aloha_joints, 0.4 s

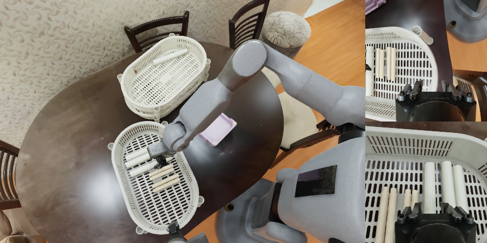R joints 32 82 -104 78 120 -28 15, 590 23 105, 35 22 -91, 71 -70 11, 40. L joints -60 -22 116 -119 -6 1 52, 383 233 196, 13 -24 -96, -70 67 -26, 43. Camera 368 218 1107, 15 -40 -90, -93 -36 0
[-1.039, -0.383, 2.025, -2.082, -0.109, 0.016, 0.905, 0.42, 0.552, 1.430, -1.818, 1.358, 2.093, -0.486, 0.254, 0.39]

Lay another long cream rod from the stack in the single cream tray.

[-1.039, -0.383, 2.025, -2.082, -0.109, 0.016, 0.905, 0.42, 0.729, 1.350, -1.772, 1.517, 2.166, -0.562, 0.286, 0.40]
